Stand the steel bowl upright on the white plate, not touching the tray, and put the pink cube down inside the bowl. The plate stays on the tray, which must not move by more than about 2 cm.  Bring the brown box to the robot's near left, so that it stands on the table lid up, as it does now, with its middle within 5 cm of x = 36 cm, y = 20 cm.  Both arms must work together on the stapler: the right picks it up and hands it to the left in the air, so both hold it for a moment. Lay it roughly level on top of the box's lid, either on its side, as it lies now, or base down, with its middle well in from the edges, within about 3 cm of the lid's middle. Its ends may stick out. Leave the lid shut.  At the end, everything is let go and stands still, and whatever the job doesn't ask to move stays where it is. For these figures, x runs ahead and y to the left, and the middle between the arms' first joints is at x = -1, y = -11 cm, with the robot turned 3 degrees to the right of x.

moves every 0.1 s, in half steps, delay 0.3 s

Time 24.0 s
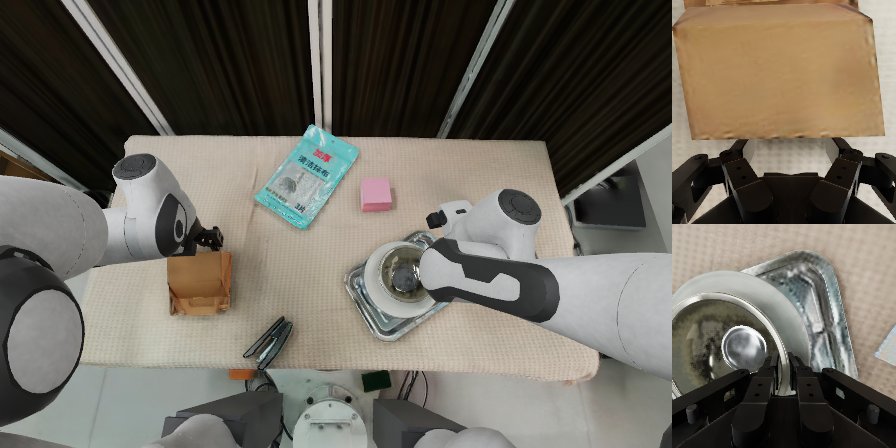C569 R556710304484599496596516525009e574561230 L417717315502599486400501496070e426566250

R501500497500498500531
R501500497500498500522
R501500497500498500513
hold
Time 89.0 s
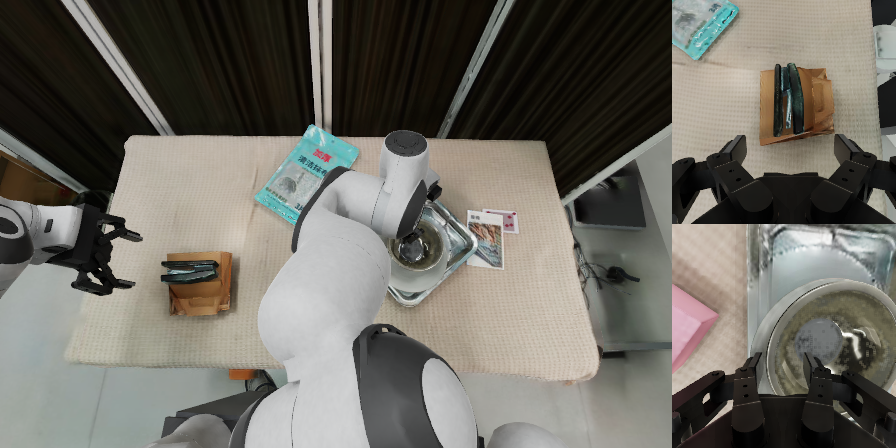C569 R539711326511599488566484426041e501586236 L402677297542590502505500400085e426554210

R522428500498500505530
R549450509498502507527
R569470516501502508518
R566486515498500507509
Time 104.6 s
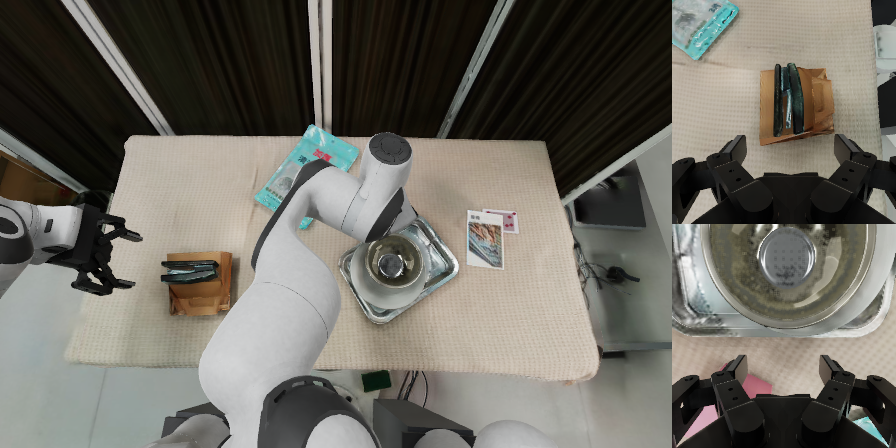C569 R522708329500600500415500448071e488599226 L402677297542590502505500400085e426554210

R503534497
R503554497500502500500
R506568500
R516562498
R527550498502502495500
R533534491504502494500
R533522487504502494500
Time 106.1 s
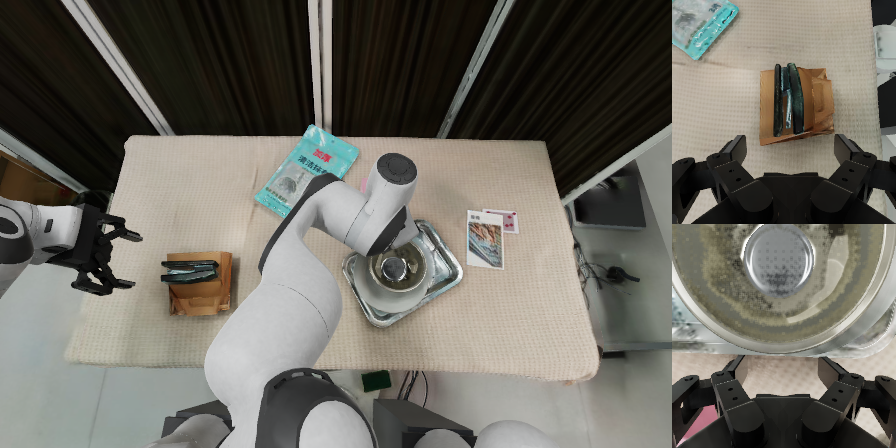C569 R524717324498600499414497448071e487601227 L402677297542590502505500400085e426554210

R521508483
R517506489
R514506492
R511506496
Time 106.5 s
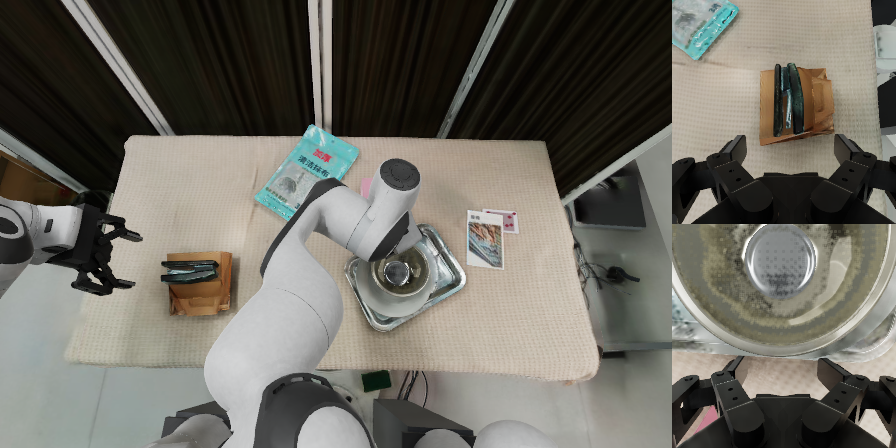C569 R526718321498600498415498448071e487600226 L402677297542590502505500400085e426554210

R511506496
R511506496
R511506496
R509506496
R506506500
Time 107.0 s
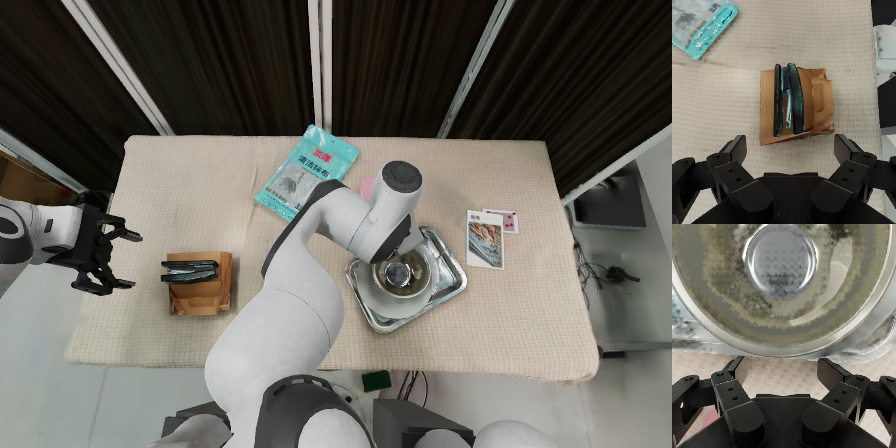C569 R526718320498600499414498448071e487600225 L402677297542590502505500400085e426554210

R503504501
R501504502
R501504502
R501504502
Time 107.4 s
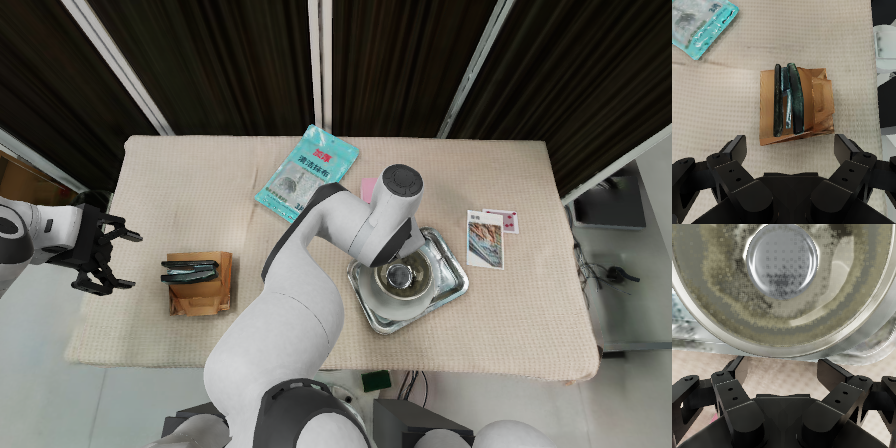C569 R527718320499600500414499448071e486600225 L402677297542590502505500400085e426554210

R501504502
hold
hold
hold
hold
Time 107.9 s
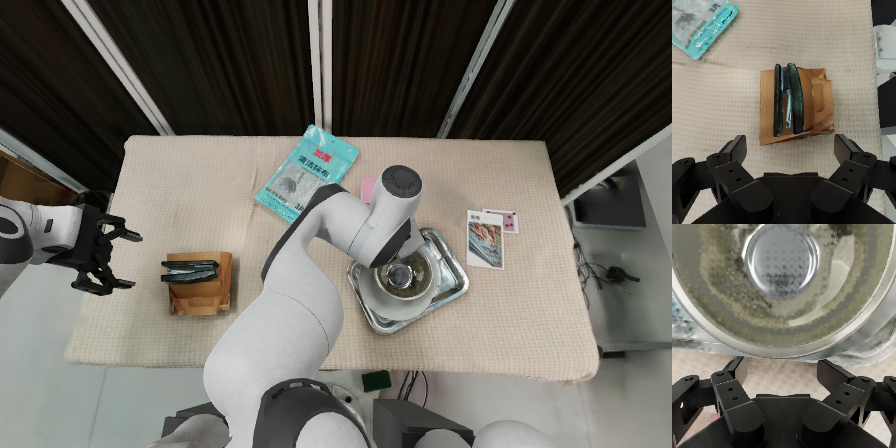C569 R527719319500600500414500448071e486600225 L402677297542590502505500400085e426554210

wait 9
R499494503
R499488503
R499474503
R499462503
R496438506
R491418504
R484400502
R478386500
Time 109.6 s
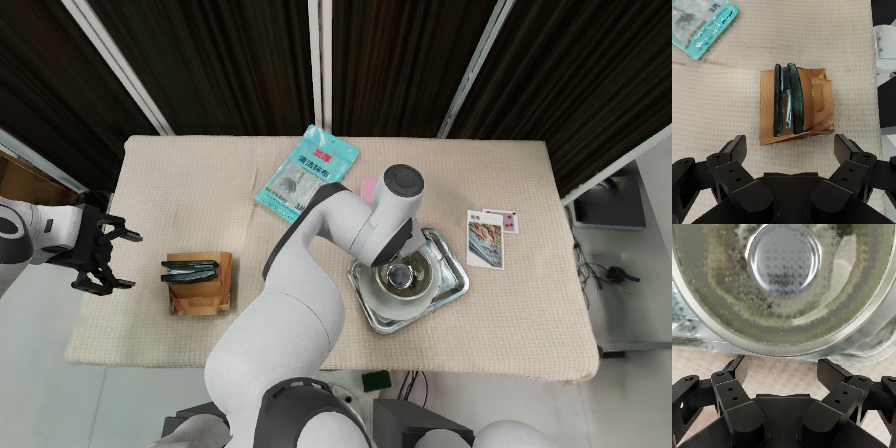C569 R529717321500600501414501449071e486599224 L402677297542590502505500400085e426554210

R476396505495494504515
R477408511495486504515
R479436523493474505512
R483458533493460503500
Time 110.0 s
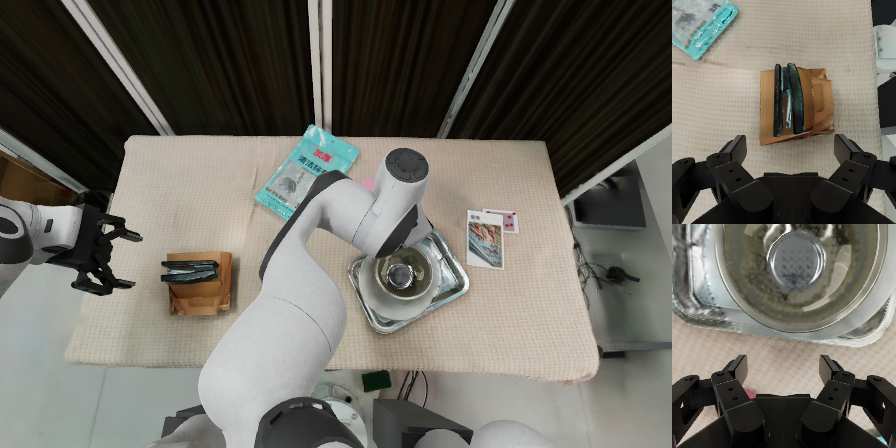C569 R529706323502600502416503446072e487597222 L402677297542590502505500400085e426554210

R488472541493452503500
R491480549493448503500
R491484553493446505500
R490484556493444505500
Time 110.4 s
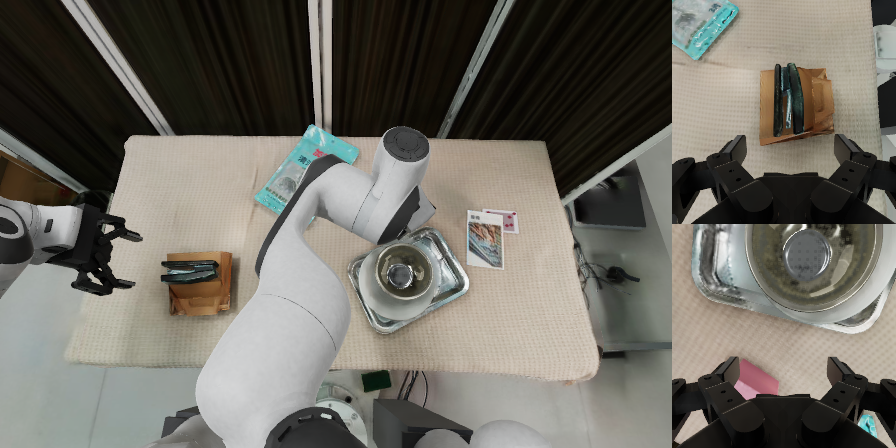C569 R528699328502600503424503435085e489594222 L402677297542590502505500400085e426554210

R490482556493444505500
R488480556493444505500
R487480555493444503500
R485478555493442503500
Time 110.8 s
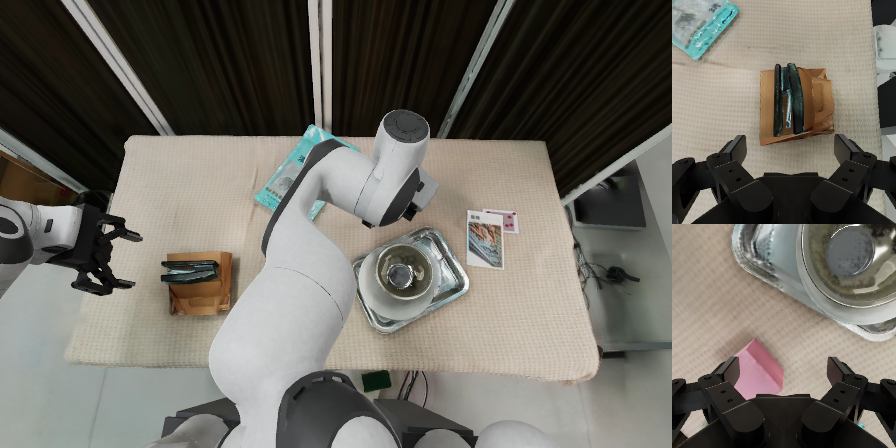C569 R529699336502600503444503417085e491595229 L402677297542590502505500400085e426554210

R487478555493442503500
R487478555493446503500
R489478539494460502500
R491484532494466502500
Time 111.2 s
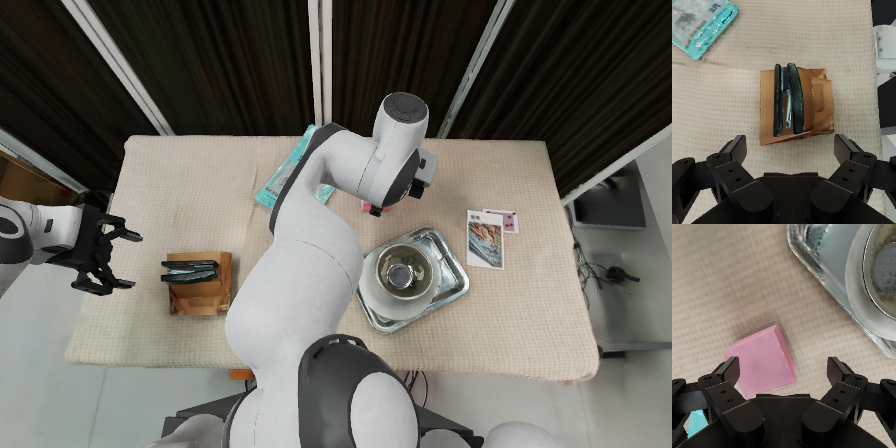C569 R529699345502600502469503405085e494596237 L402677297542590502505500400085e426554210

R491488525494470502500
R491492521494474500500
R493490516494480500500
R495494510496488500500
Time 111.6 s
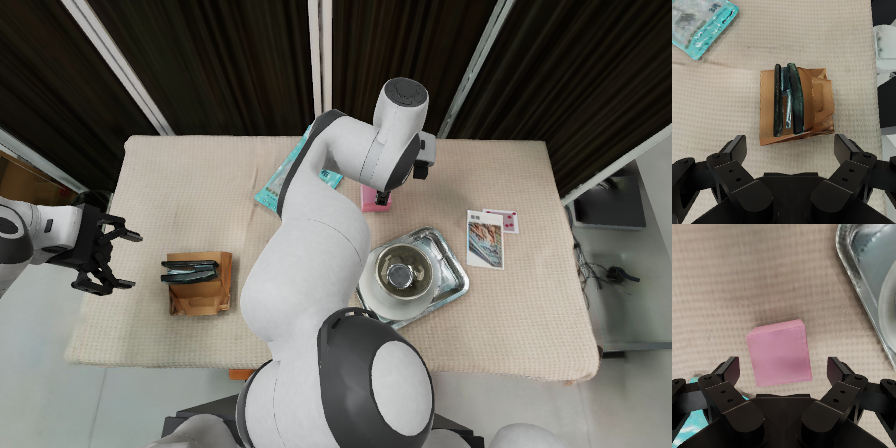C569 R529699352500600502490502401085e497597242 L402677297542590502505500400085e426554210

R496496506496492500500
R497500503495494498500
R495502504497494497500
R496502506497494497500
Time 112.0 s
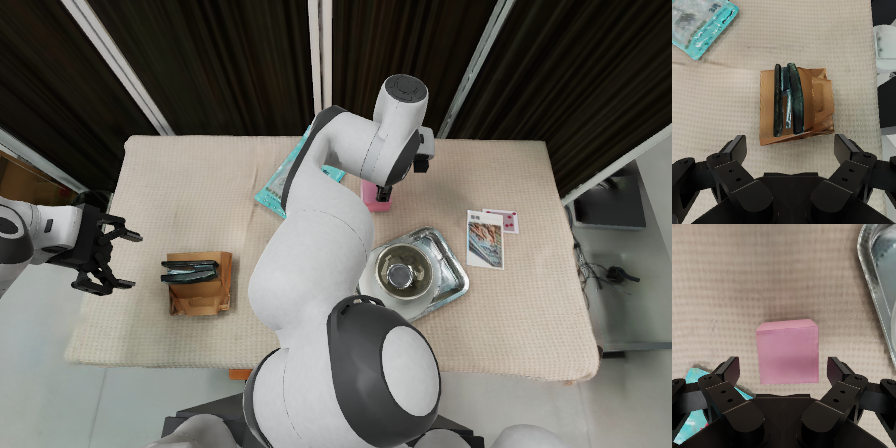C569 R528701354499600502499502400085e499597245 L402677297542590502505500400085e426554210

R498498507
R498494507
R499490509
R498486507
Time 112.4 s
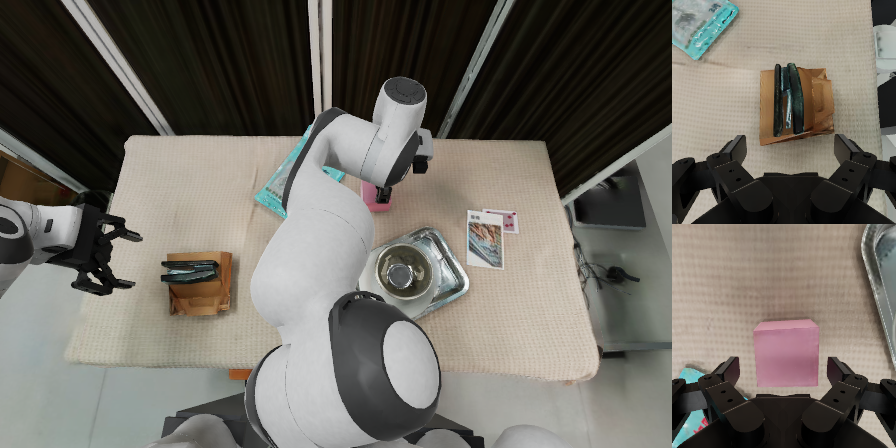C569 R528703354499600500501500400085e499598246 L402677297542590502505500400085e426554210

R497486508
R497486508
R498486505
R501490502
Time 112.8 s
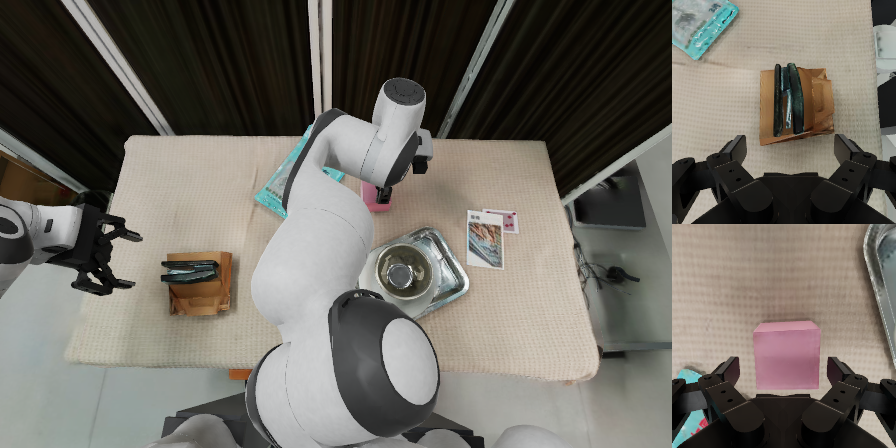C569 R528704354499600500502500400085e499599246 L402677297542590502505500400085e426554210

R503492497
R502494495
R502496495
R501496497
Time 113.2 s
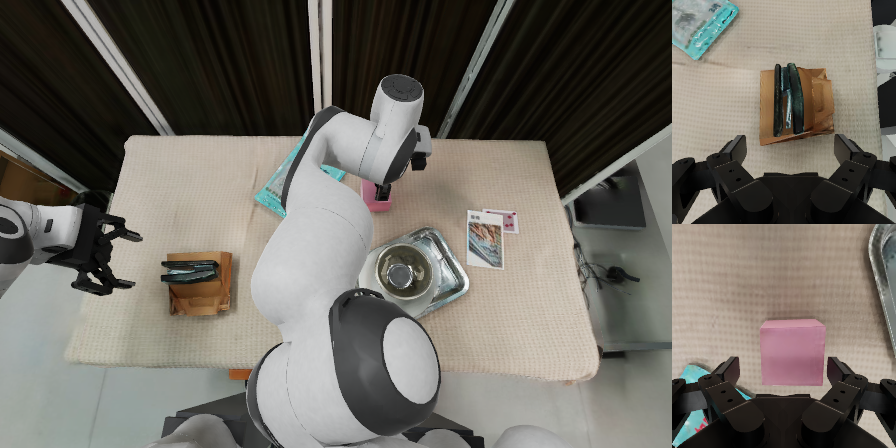C569 R527702356500600500504500400085e499599247 L402677297542590502505500400085e426554210

hold
hold
hold
hold
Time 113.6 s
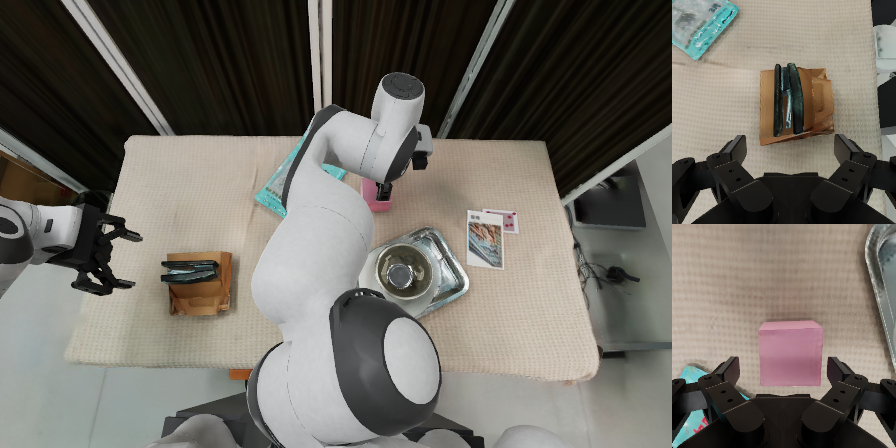C569 R528702355500600500503500400085e499599247 L402677297542590502505500400085e426554210

R496512495
R497524493500498500500
R496540491
R496550491
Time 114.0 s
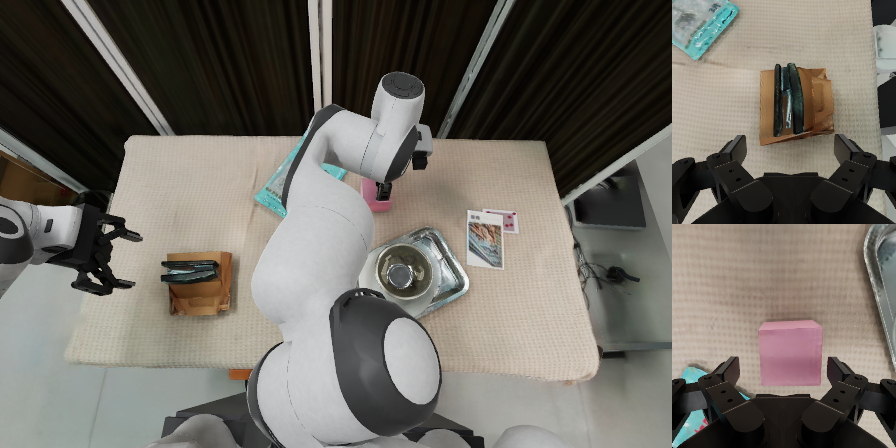C569 R528702355500600499503499400085e499599247 L402677297542590502505500400085e426554210

R498552494
R501550497
R501544504505498502500
R503538507508498503500
R502534510508498503500
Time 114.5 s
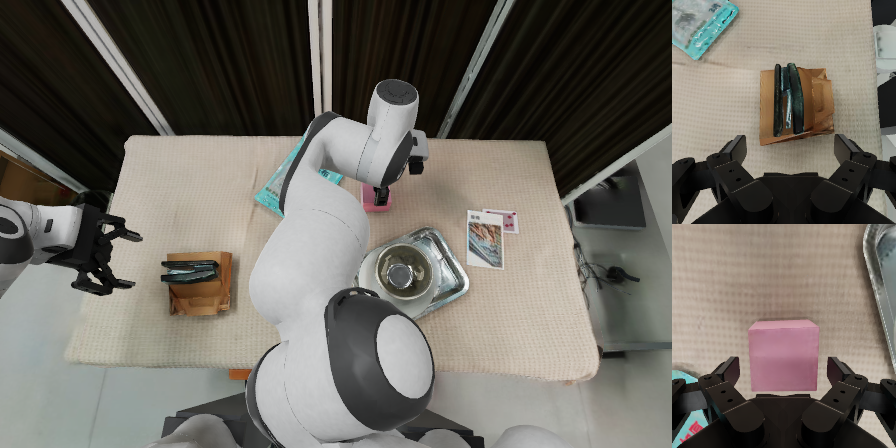C569 R527706353501600497503497400085e498601247 L402677297542590502505500400085e426554210

R502530510508498503500
R501530508508498503500
R500530511508496503500
R500526511508496503500
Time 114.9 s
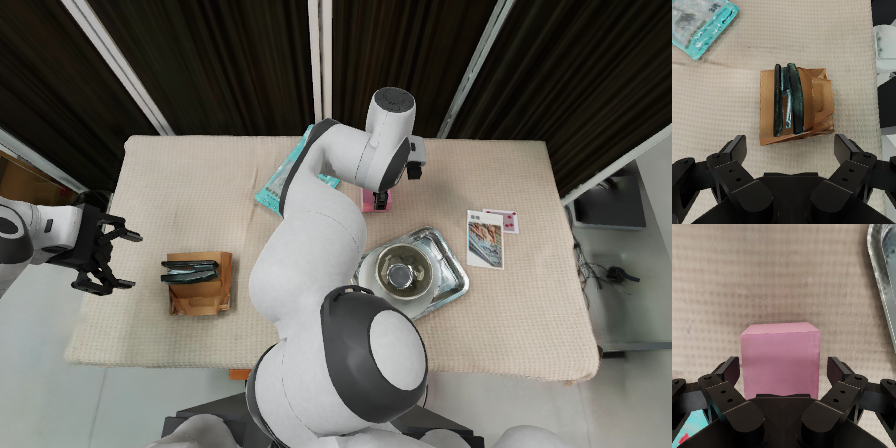C569 R527711352502600496503496400085e497603248 L402677297542590502505500400085e426554210

R500522511506496504500
R500518511507496506460
R500516511507496506460
R499514513509496505460
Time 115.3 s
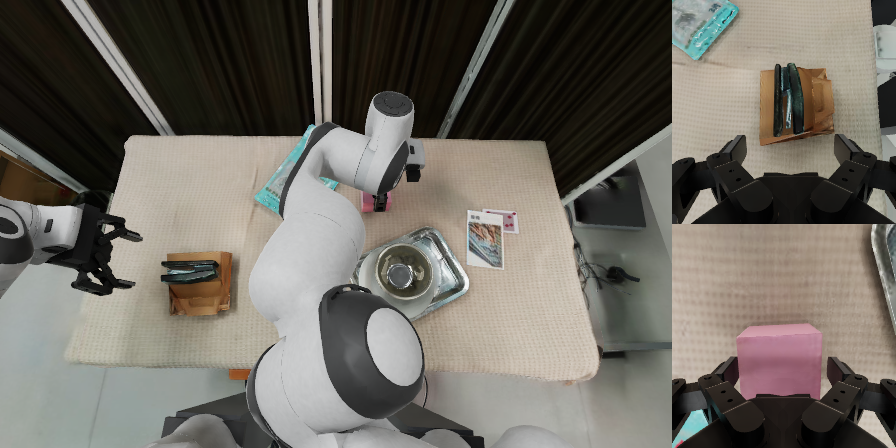C569 R527713352502600496503496400085e497604248 L402677297542590502505500400085e426554210

R498514512509496505460
R499514509506496504460
R500514504503498503460
R500512500503498501460
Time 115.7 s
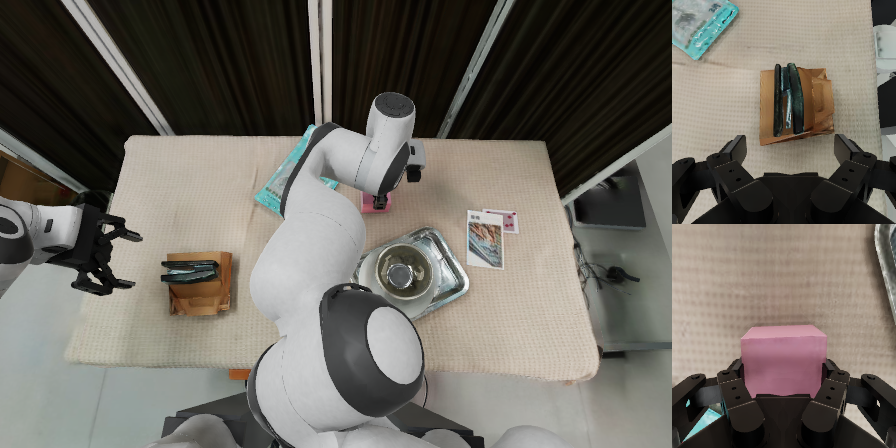C569 R527713353501600498503498400062e497604248 L402677297542590502505500400085e426554210

R502512499503500501460
R502512499
R501512497
R501512497
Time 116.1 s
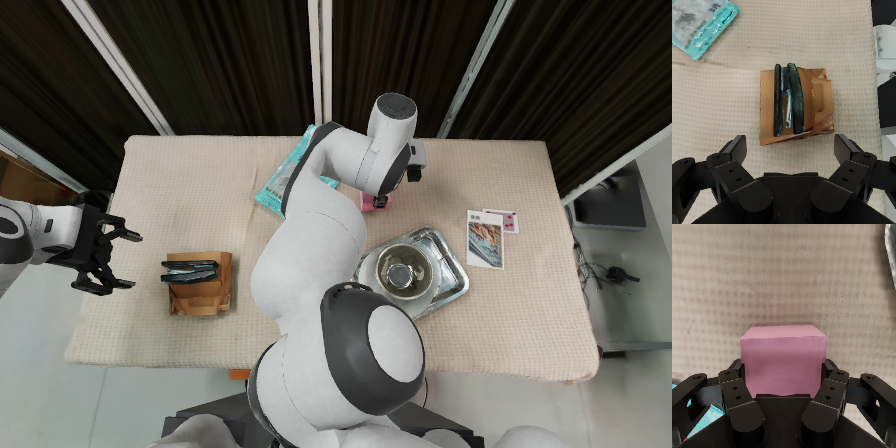C569 R527713354500600499504499400062e498604249 L402677297542590502505500400085e426554210

R501512497
R501512497
R500512496
R502512495
R502512495
R502512495
R502512495
R502512495
R502512495
